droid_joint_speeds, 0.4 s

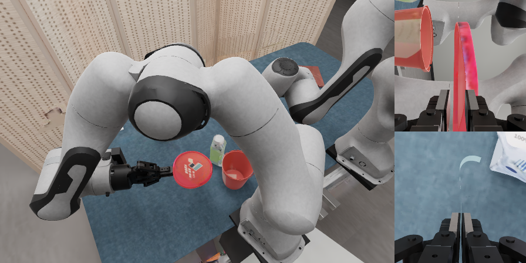R joints 81 7 -30 -153 -16 170 12, 298 113 101, 22 10 -97, 17 -98 -7, 2. L joints 36 42 20 -104 -19 53 46, 238 468 182, -40 -92 -3, -1 -3 100, 12. Camera -70 548 793, 51 -32 -80, -53 -85 0

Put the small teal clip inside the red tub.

[-0.05, -0.28, 0.16, 0.16, 0.76, -0.63, -0.10, 1.00, 0.00, 0.00, 0.00, 0.00, 0.00, 0.00, 0.00, 1.00]
